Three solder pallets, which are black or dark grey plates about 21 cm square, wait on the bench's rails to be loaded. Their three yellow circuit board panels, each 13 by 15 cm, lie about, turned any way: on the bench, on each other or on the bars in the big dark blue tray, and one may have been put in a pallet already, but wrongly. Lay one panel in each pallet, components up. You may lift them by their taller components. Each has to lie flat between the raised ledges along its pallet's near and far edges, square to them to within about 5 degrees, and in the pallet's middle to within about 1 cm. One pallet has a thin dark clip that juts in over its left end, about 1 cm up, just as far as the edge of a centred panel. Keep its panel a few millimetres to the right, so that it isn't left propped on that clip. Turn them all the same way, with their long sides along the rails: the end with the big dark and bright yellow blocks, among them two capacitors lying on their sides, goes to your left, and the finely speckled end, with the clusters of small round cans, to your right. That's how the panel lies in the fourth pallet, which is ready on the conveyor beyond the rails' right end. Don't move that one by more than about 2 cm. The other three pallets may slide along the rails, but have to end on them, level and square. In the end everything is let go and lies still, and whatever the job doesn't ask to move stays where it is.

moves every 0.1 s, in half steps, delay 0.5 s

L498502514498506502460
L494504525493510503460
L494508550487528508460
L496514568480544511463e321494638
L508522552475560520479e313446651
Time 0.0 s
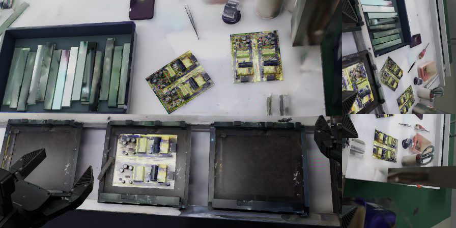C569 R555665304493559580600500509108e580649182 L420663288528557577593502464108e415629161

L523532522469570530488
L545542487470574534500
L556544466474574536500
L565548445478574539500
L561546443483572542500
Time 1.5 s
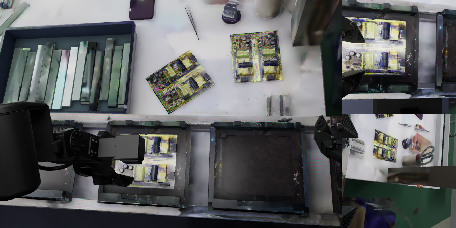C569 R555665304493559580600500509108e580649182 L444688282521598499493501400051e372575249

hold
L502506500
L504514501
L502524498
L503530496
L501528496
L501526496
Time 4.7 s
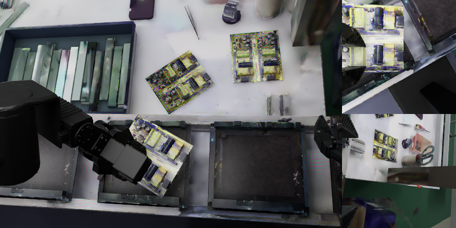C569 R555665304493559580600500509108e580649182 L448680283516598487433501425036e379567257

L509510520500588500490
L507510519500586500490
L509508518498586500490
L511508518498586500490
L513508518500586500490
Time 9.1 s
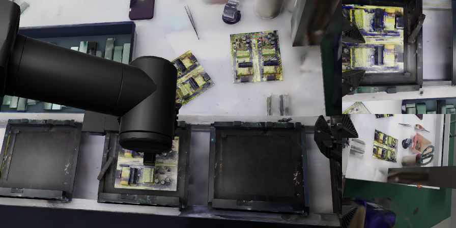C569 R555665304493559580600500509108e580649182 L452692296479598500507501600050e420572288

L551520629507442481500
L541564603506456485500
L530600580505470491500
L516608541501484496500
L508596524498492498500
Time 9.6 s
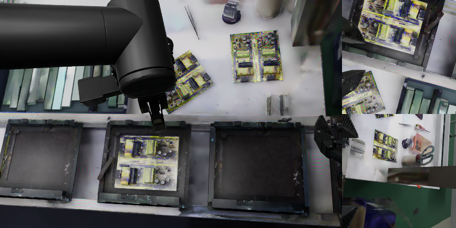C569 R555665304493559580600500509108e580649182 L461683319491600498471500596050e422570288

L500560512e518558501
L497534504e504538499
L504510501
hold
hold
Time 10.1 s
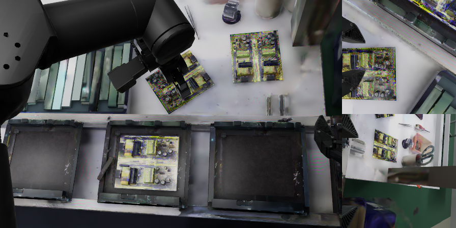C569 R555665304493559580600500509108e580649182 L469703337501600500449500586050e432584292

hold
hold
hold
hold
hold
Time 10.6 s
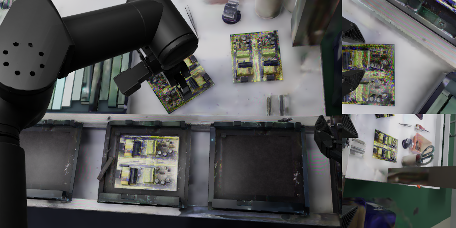C569 R555665304493559580600500509108e580649182 L469707337500600500448500586050e435591292

L499506504
L501512506
L501520506502500502500
L499526504
L500526502
L498524500
L498516500e496522497
L498510498e492520497
L503504496498498498460
L500500498498500498460
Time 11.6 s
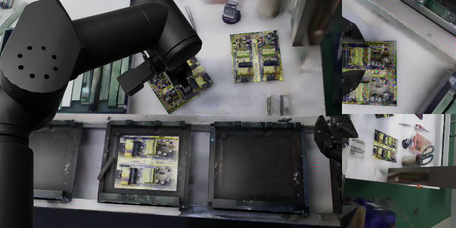C569 R555665304493559580600500509108e580649182 L469711339499600501448499586050e437594292

L498498500500500500460
L498500500500500500466
L500500500500500500465
L500500500500500500465
hold
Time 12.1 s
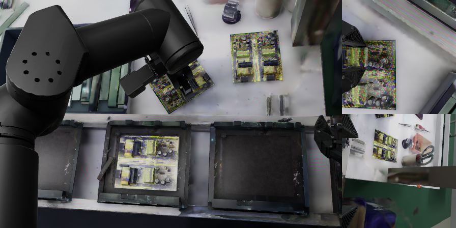C569 R555665304493559580600500509108e580649182 L469713338500600500449500586036e437597292

L500482500
L500466500
L499422504
L501388506
L489370506502488498490
L478370499502478498490
L452410486502460500490
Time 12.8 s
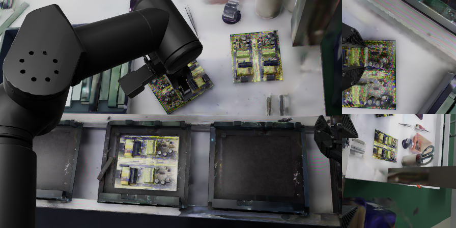C569 R555665304493559580600500509108e580649182 L469710338499600500449500586036e435593292

L436448480502444498490
L416484469500434500490
L408500466500428500490
L397510458500420500490
L384510452500412500490e373494422
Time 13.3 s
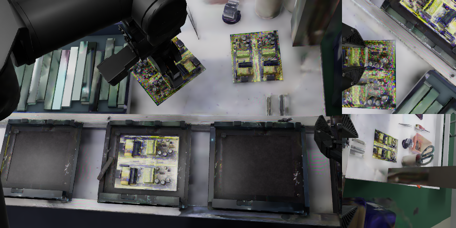C569 R555665304493559580600500509108e580649182 L464683336499600500435499576036e422581289

L383508447498410500490e377498406
L385506448498410500490
L389508448500408498490
L391508449500408498490
L393506449500410498490
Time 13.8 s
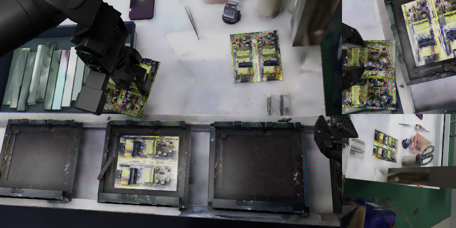C569 R555665304493559580600500509108e580649182 L440683327500600500401500516036e396581277

L395506449500410500490
L395506449500410500490
L394506451500410498490
L409504460500424498490
L424504466500438500490
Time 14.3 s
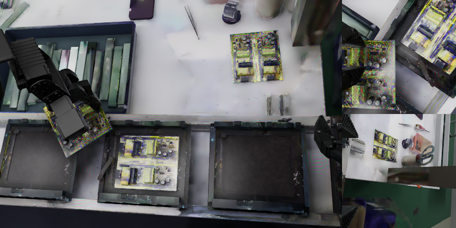C569 R555665304493559580600500509108e580649182 L407685313499600500428499431036e372586247

L456500481502462500490
L479498491502480500490
L496496499502494498490
hold
hold
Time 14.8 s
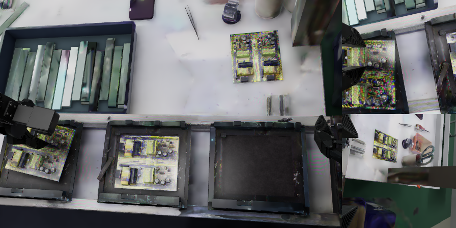C569 R555665304493559580600500509108e580649182 L384687303500600499487499401036e365590227

L499498504
hold
hold
hold
hold
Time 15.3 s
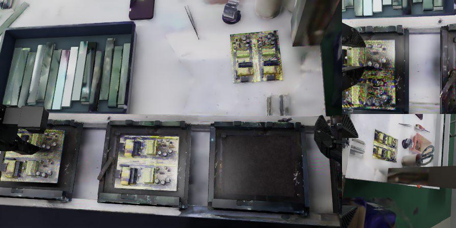C569 R555665304493559580600500509108e580649182 L383687302500600500493500400036e365591223

hold
L498506500
L494512501
L490528498498502502490
L490540498
L495538495
L497532493
L499522494
L499514494
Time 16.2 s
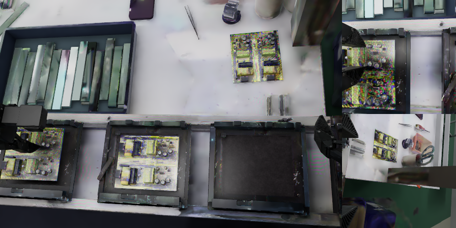C569 R555665304493559580600500509108e580649182 L381688303500600502492502400036e365591224

L501508494498500500516
L501506494498500500516
L501504496498502500514
L501504496498502500506
L499504496
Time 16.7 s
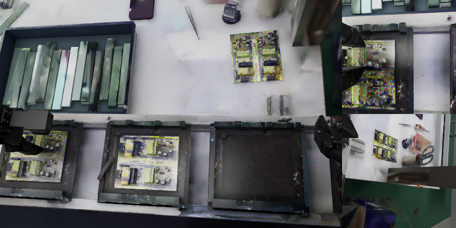C569 R555665304493559580600500509108e580649182 L381695303500600501492501400036e365591228

L501504496
hold
hold
hold
hold
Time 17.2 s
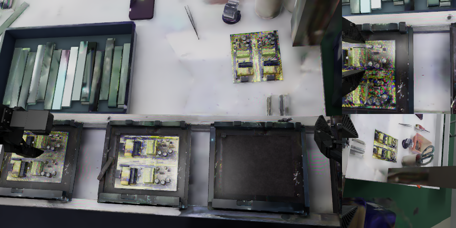C569 R555665304493559580600500509108e580649182 L381695303500600500492500400050e365591228

L500484500
L500468500
L522436516503492496500
L544414527503484494500
L581438549505472491500
L608474559504462486500
L621492557502462486500
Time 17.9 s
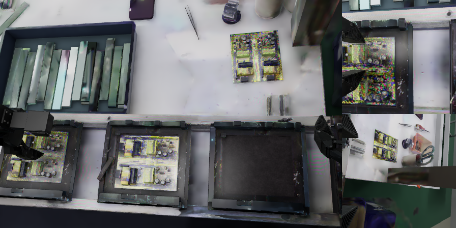C569 R555665304493559580600500509108e580649182 L381693302500600498491498400050e365590229

L615494556504462488500
L613496554504464488500
L613496556506464489500
L609496557508462489500
L611498556508462487500
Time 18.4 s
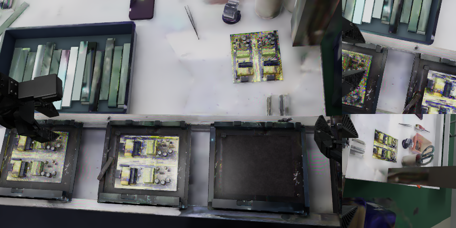C569 R555665304493559580600500509108e580649182 L405682313511599502524499403050e369587241

L609498553508462487500
L609498553508462489500
L611500556508462489500
L613500556510460489500
L613500556512460490500
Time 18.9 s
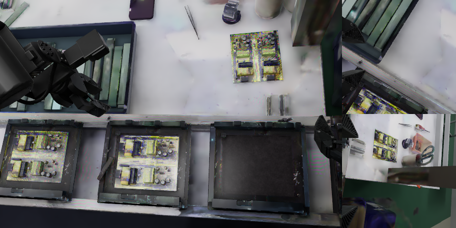C569 R555665304493559580600500509108e580649182 L434682327520597514556500417050e379586262

L615502554512460490500
L615502554511460492500
L615502552511460494500
L617502553513460494500
L618502551513460494500
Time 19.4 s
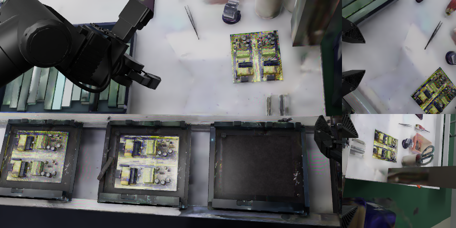C569 R555665304493559580600500509108e580649182 L463681342521593531582501443050e394594275

L616518546513462494500
L612532548513464496500
L586572536508472499500
L565600526506478499500
L534606515504484501500
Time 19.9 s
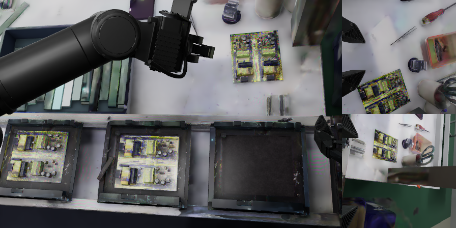C569 R555665304493559580600500509108e580649182 L489681355512588547597501474050e413602284

L521594507502492502500
L505558507
L500530502
L499508504
hold
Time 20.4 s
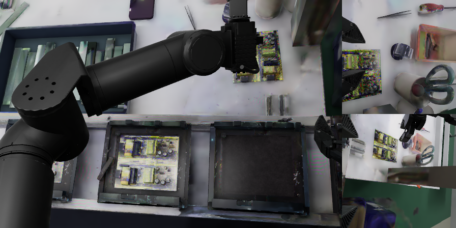C569 R555665304493559580600500509108e580649182 L510698364502583555600499497050e438613287

hold
hold
hold
L499504504
L501510504
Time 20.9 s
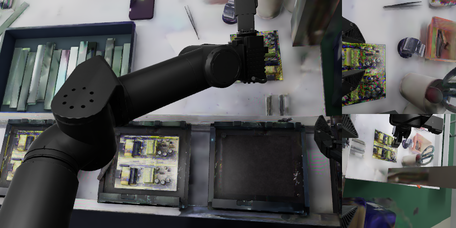C569 R555665304493559580600500509108e580649182 L511706364500583556600500499050e446618284

L500520502
L500526502
L498526500
L500522500
L500514500
L500506500
L498500500502500500460
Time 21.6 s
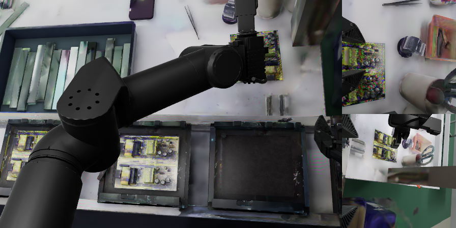C569 R555665304493559580600500509108e580649182 L511710365501583556600500499050e448619284

L500498498502500500460
L498500498500500500460
L498500500500500500466
L498500500500500500465
L498500500500500500465
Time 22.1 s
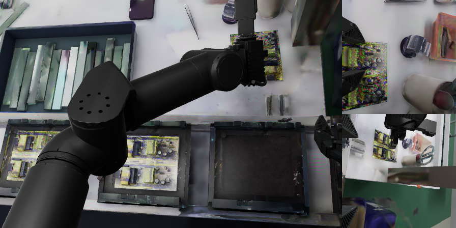C569 R555665304493559580600500509108e580649182 L511712366501583556600500499042e450620283

L498494500
L498486498
L501480496
L505474497
L506464499
L504456503
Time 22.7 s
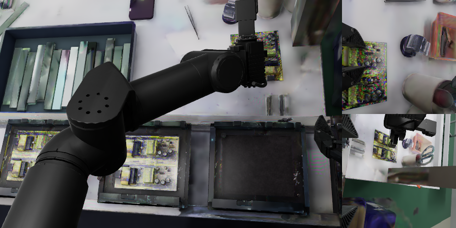C569 R555665304493559580600500509108e580649182 L511711365501583556600500499036e449620283

L506420503
L506390501
L513384472503526496490
L516398438503550496490
L511440403500568498490
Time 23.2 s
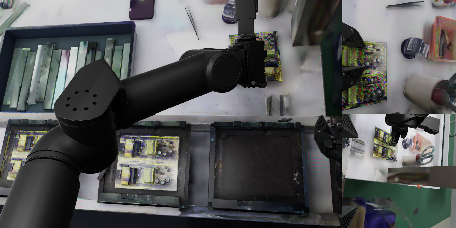C569 R555665304493559580600500509108e580649182 L510706363500583556600501499036e443618285

L516472385502578498490
L509494374502580502490
L509496374502582502490
L511494376502582500490
L507496378502580500490e459472490
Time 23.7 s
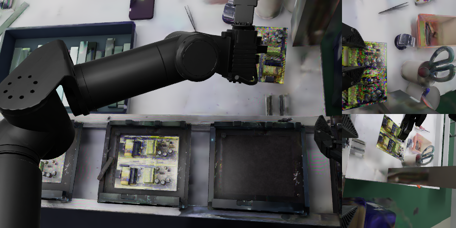C569 R555665304493559580600500509108e580649182 L513684351518583553595499469036e427608287

L509498376500580500490e471476491
L509498376500578500490
L508496396502568500490
L506496412502556500490
L506496448502534500490
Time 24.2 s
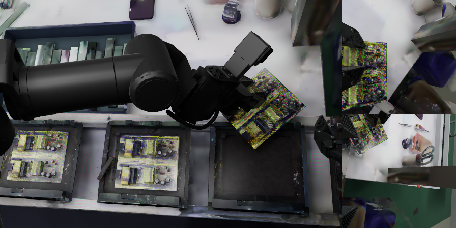C569 R555665304493559580600500509108e580649182 L515685318549583527548500412036e411599285

L506496473500518500490
L505496491500508498490
L505494497
L504496499
L504496499
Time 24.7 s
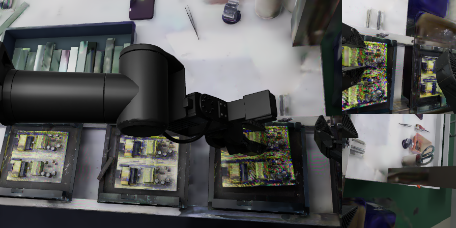C569 R555665304493559580600500509108e580649182 L516686294555583498496500400036e408595285

L504496501
L504496501
L504496501
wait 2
L504504499
L505512497
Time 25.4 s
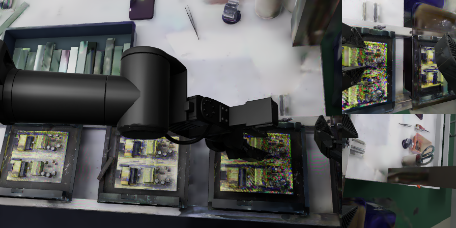C569 R555665304493559580600500509108e580649182 L517685292555583496493500400036e408594285

L507526495502502500490
L505538495
L503538494
L499532496
L498520498
L498512498
L500508500500500502516
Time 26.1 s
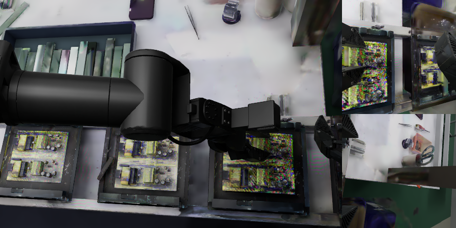C569 R555665304493559580600500509108e580649182 L518689292556583496492501400036e409596285

L500506500500500502516
L500504500500500500514
L498504500500500500506
L498504500
L498504500
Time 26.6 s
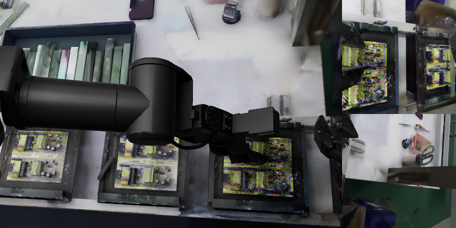C569 R555665304493559580600500509108e580649182 L518693292556583496492501400036e411598285

hold
hold
hold
hold
L500486500
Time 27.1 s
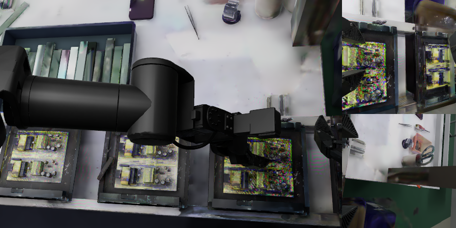C569 R555665304493559580600500509108e580649182 L518693291555583496491501400050e410597286

L500472500
L502434502
L501406504
L505402507502500498515
L503414505502500498515
L501444504502500500512
L501468504502500500505
L502488500
L502494498
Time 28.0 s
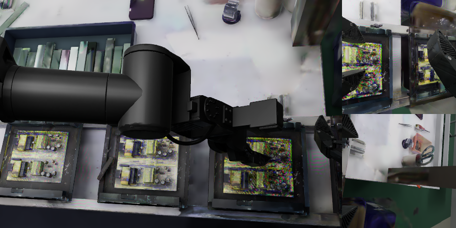C569 R555665304493559580600500509108e580649182 L518679291555583495492500400053e409591286

hold
hold
hold
hold
hold
